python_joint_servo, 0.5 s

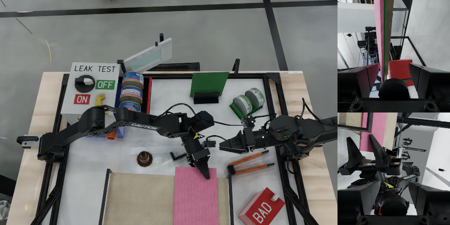R joints 7 37 17 11 0 83, -36 -163 222, -12 98 -17, -15 16 98, 52. L joints 6 141 105 -3 68 -52, -110 -111 122, -90 -37 -23, 21 9 -97, 52. Camera -304 9 1034, 43 0 -90, -1 -100 -1
right.servo_j([0.130, 0.652, 0.289, 0.187, -0.008, 1.441])
right.gripper.move(0.052)
left.servo_j([0.104, 2.467, 1.825, -0.053, 1.195, -0.911])
left.gripper.move(0.052)

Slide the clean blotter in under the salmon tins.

left.servo_j([0.139, 2.558, 1.715, 0.793, 1.306, -1.521])
left.gripper.move(0.050)
